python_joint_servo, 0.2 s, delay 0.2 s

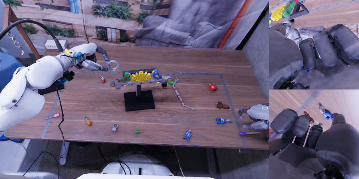R joints -89 -65 33 -83 -32 52 20, 413 -482 121, 6 3 -100, -99 -15 -7, 33, tips -51 -143 240, -47 -183 239, -19 -135 143, 4 -133 146, 21 -137 140. L joints 47 66 -3 -146 -8 49 -31, 494 139 379, 6 -47 -88, 97 23 -6, 5, tips -74 159 212, -75 173 214, -35 141 113, -14 141 110, 7 145 107. Camera 30 10 881, 58 4 -81, 6 -100 0
right.servo_j([-1.549, -1.126, 0.572, -1.453, -0.560, 0.907, 0.352])
right.gripper.move(0.033)
right.move_thumb(-0.051, -0.143, 0.240)
right.move_index(-0.047, -0.183, 0.239)
right.move_middle(-0.019, -0.135, 0.143)
right.move_ring(0.004, -0.133, 0.146)
right.move_little(0.021, -0.137, 0.140)
left.servo_j([0.823, 1.145, -0.056, -2.555, -0.139, 0.849, -0.542])
left.gripper.move(0.005)
left.move_thumb(-0.074, 0.159, 0.212)
left.move_index(-0.075, 0.173, 0.214)
left.move_middle(-0.035, 0.141, 0.113)
left.move_ring(-0.014, 0.141, 0.110)
left.move_little(0.007, 0.145, 0.107)

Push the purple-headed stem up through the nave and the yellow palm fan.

right.servo_j([-1.355, -1.206, 0.341, -1.160, -0.653, 1.055, 0.186])
right.gripper.move(0.035)
right.move_index(-0.047, -0.182, 0.239)
left.gripper.move(0.000)
